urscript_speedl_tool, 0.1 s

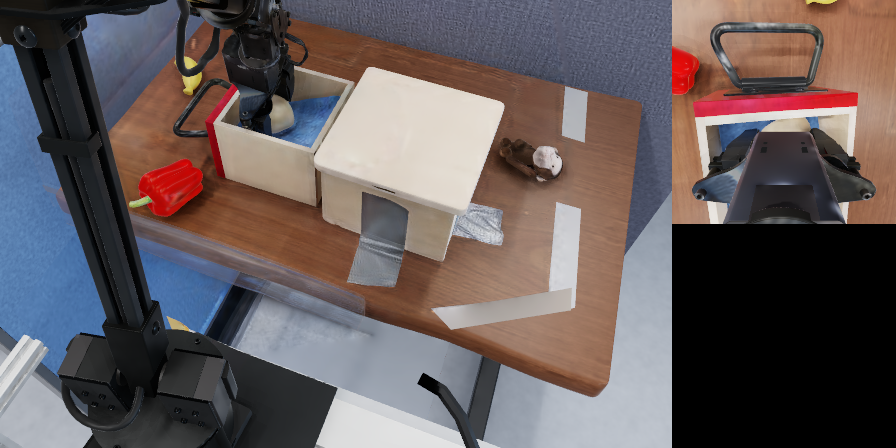R -71 455 482, -1 97 23, 38 -21 90, 49. Camera 520, 0 81 58, 100 0 0

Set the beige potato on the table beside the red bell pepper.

speedl(in_tool([-0.001, -0.004, -0.070, 0.00, 0.00, 0.00]), a=5)
rq_move(225)
